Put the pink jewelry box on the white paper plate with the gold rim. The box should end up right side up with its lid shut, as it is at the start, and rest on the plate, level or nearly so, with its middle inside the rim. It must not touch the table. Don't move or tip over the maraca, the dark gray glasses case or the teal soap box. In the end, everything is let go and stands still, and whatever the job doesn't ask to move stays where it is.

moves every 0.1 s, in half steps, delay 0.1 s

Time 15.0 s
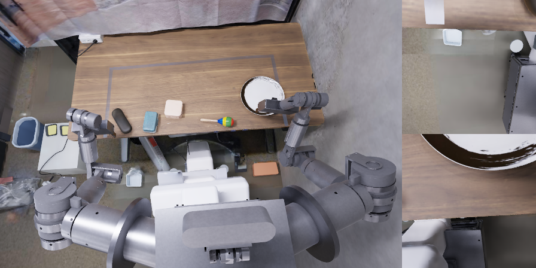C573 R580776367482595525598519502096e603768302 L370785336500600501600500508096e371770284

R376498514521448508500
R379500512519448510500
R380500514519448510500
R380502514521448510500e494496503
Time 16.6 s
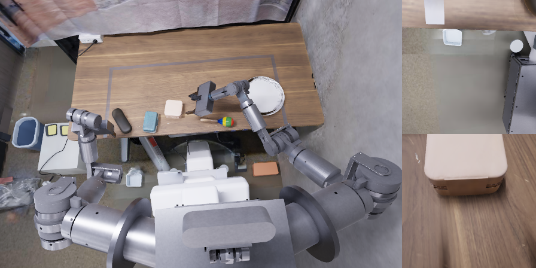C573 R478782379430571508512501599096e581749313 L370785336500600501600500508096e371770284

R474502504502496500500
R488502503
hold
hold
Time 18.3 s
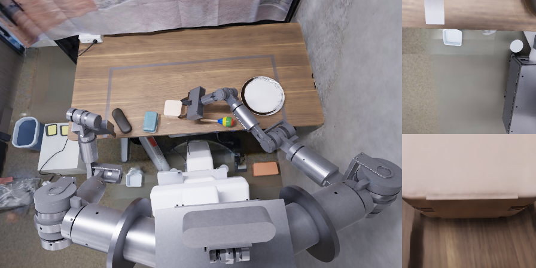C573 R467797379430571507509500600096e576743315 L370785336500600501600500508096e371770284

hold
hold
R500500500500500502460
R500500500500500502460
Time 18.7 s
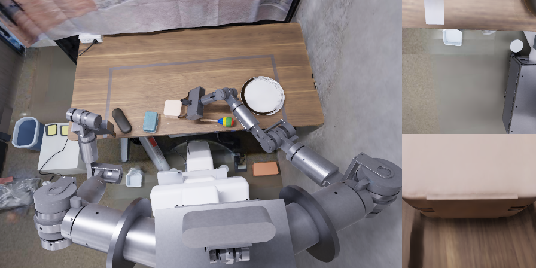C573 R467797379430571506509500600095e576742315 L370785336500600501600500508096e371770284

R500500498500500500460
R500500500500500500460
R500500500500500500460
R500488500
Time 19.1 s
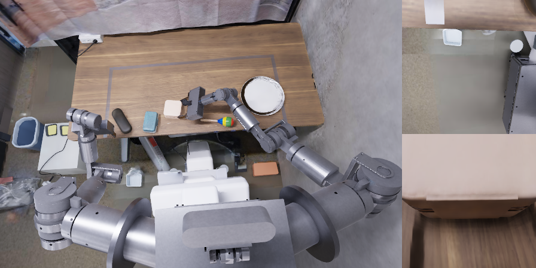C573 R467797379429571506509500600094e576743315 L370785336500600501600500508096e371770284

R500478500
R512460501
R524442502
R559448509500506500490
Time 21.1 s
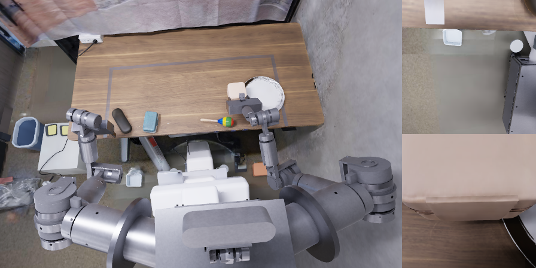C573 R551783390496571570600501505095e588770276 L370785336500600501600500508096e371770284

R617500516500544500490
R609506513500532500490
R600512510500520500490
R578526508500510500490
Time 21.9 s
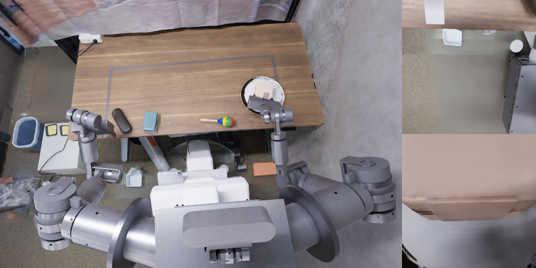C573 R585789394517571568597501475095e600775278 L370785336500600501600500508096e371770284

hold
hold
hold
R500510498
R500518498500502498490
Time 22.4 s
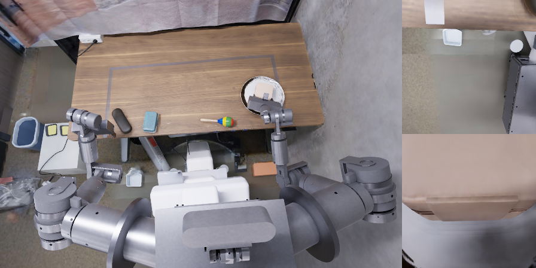C573 R585790394517571568597501475095e600775277 L370785336500600501600500508096e371770284

R500520498
R500518498
R500514498
R500510500
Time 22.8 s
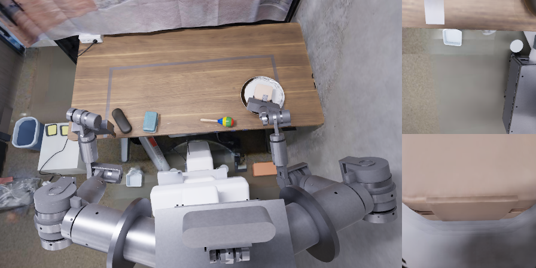C573 R585794394519571568597500474095e601775276 L370785336500600501600500508096e371770284

R500506500
hold
hold
hold
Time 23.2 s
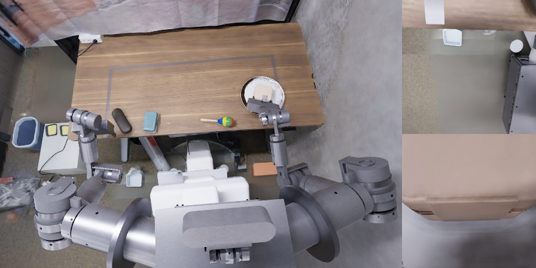C573 R585795394519571568597500474095e601776275 L370785336500600501600500508096e371770284

R500500500500500500514
hold
hold
hold
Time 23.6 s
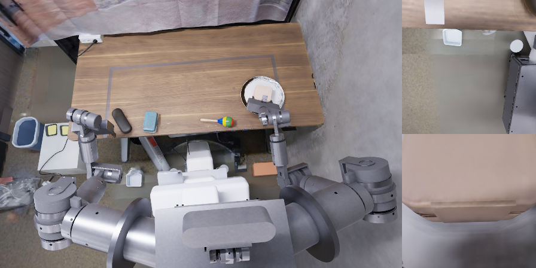C573 R585795394519571568597500474099e601776275 L370785336500600501600500508096e371770284

hold
hold
R499496492
R495494484
R490480469
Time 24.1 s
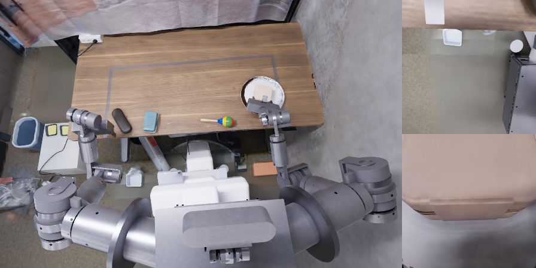C573 R585795393519571568597500474098e601776275 L370785336500600501600500508096e371770284

R489464459
R487440459
R487422461
R488426469
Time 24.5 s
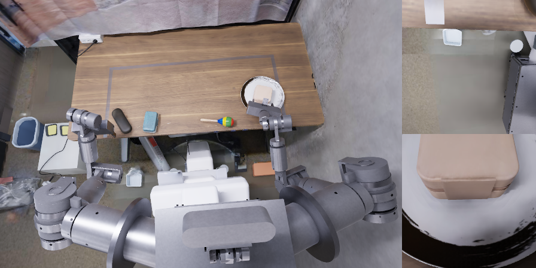C573 R583785384519571568597499474098e598775272 L370785336500600501600500508096e371770284

R490436475
R493456483e493494517
R495474492e505500518
R500488498
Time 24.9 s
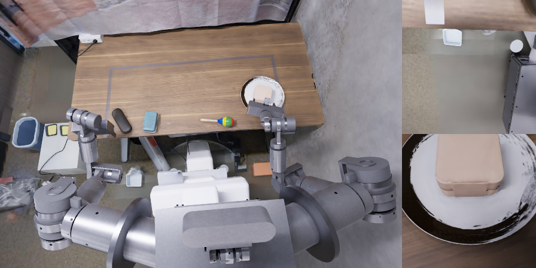C573 R581774379519571568597500474098e593773273 L370785336500600501600500508096e371770284

hold
hold
hold
hold
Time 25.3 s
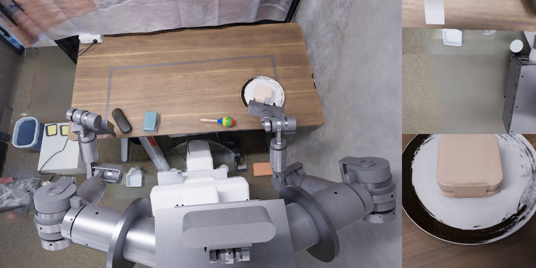C573 R581773379519571568597500474098e594773274 L370785336500600501600500508096e371770284

hold
hold
hold
hold
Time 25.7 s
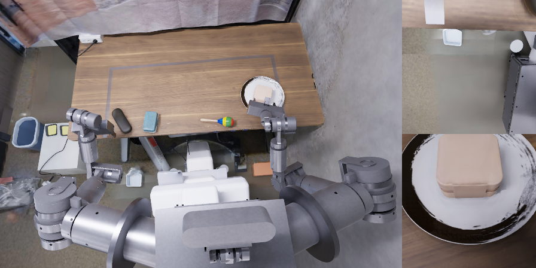C573 R581773379519571568597500474098e594773274 L370785336500600501600500508096e371770284

hold
hold
hold
hold
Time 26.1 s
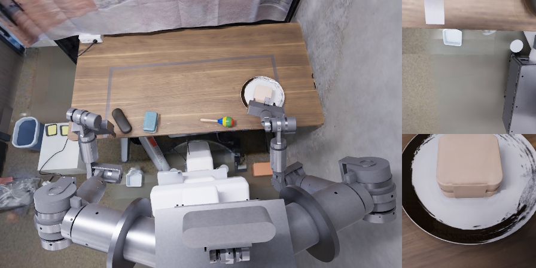C573 R581773379519571568597500474098e594773274 L370785336500600501600500508096e371770284

hold
hold
hold
hold
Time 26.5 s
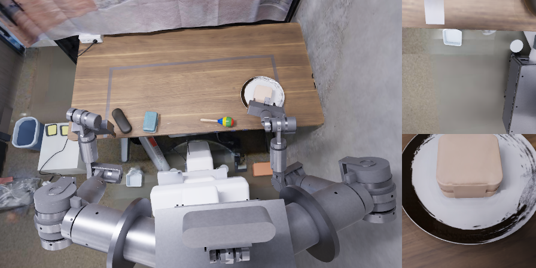C573 R581773379519571568597500474098e594773274 L370785336500600501600500508096e371770284

done
